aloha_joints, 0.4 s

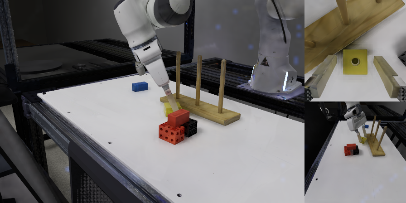R joints -29 29 20 -116 2 120 -114, 488 -47 37, -36 23 -90, 53 85 1, 76. Camera 1068 589 352, -58 -74 -34, -79 62 0
[-0.502, 0.504, 0.345, -2.021, 0.034, 2.099, -1.988, 0.97]

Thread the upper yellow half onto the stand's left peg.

[-0.495, 0.503, 0.342, -2.015, 0.023, 2.092, -1.982, 0.99]
